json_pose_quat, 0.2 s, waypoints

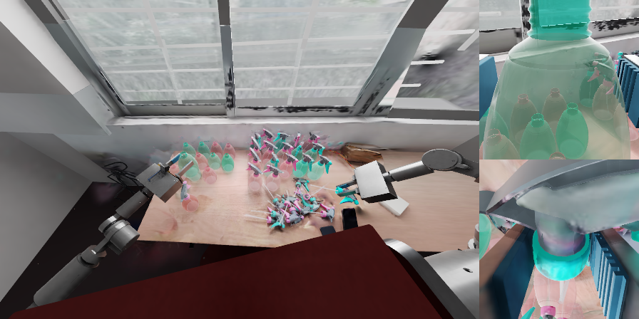R 235 -522 181, 20 38 -90, -87 49 1, 30. L 453 148 306, 71 -70 -1, -70 -71 0, 64. Base. Head -11 51. Camera 60 -15 754, 61 -12 -78, -20 -98 0
{"right": {"position": [0.235, -0.522, 0.181], "rotation": [0.189, -0.493, 0.841, 0.116], "gripper": 0.030}, "left": {"position": [0.453, 0.148, 0.306], "rotation": [0.267, 0.657, -0.268, 0.652], "gripper": 0.064}, "base": [0.000, 0.000, 0.000], "head": [-0.199, 0.899]}

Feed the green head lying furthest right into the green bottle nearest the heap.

{"right": {"position": [0.229, -0.510, 0.205], "gripper": 0.023}, "left": {"position": [0.442, 0.116, 0.328], "rotation": [0.274, 0.654, -0.276, 0.649], "gripper": 0.057}, "head": [-0.197, 0.897]}
